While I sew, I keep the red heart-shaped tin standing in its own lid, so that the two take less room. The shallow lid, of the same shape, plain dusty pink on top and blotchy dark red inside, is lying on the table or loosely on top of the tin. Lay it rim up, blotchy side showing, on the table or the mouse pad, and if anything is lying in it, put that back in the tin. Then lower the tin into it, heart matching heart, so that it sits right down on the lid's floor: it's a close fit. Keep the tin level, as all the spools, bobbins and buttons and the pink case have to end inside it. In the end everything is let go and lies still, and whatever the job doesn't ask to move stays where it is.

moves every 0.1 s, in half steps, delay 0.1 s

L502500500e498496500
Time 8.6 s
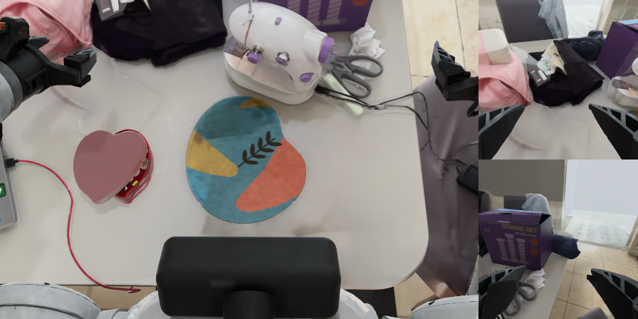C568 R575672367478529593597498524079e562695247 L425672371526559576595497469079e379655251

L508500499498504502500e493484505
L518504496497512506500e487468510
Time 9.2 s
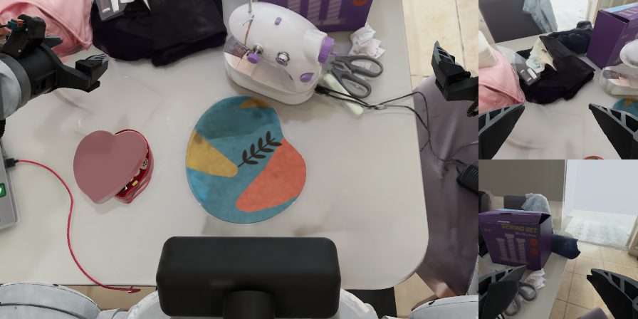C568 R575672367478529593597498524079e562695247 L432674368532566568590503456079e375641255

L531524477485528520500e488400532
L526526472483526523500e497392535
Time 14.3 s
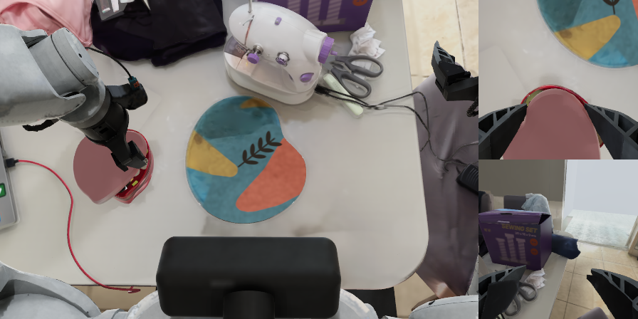C568 R575672367478529593597498524079e562695247 L443708342518598503547494412068e408582296

L500486500500500500495
L500472500500500500505
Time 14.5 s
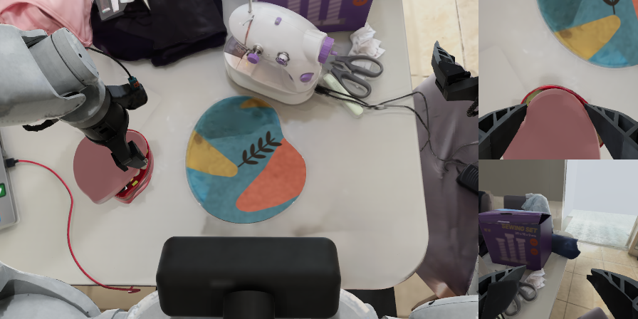C568 R575672367478529593597498524079e562695247 L444708341518598503547494412068e408582296

L498466500
L498468500
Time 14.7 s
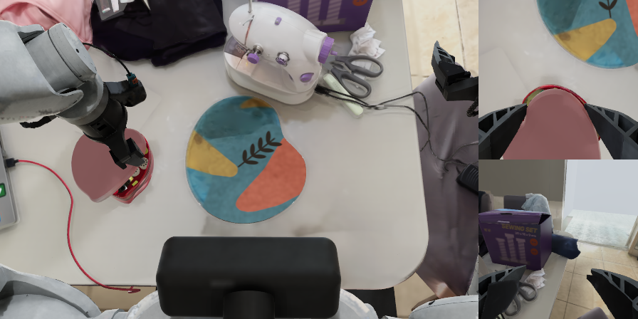C568 R575672367478529593597498524079e562695247 L444704342518598503547494412068e408580294

L498482500
L500492500
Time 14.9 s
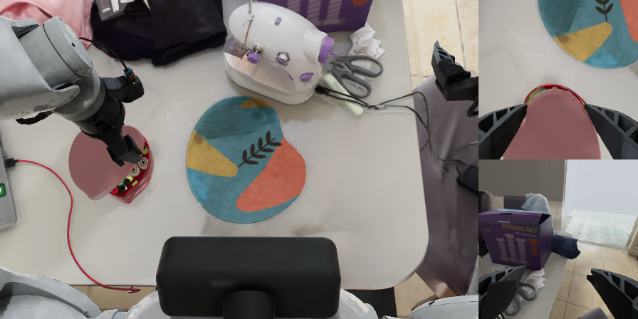C568 R575672367478529593597498524079e562695247 L443702342518598503547494412068e408579293

hold
hold
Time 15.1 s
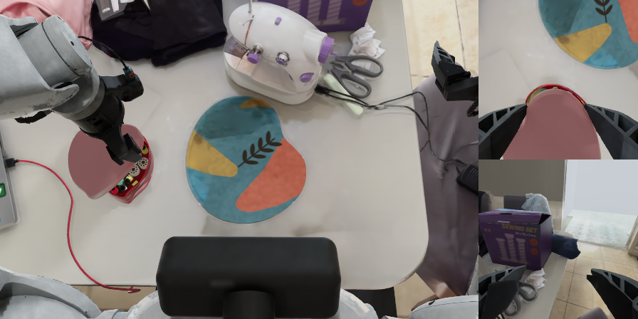C568 R575672367478529593597498524079e562695247 L443702342518598503547494412068e408579292

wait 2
R480502489504490499460 L510484501497498492500
R462506477508478501460 L522468501496498484500
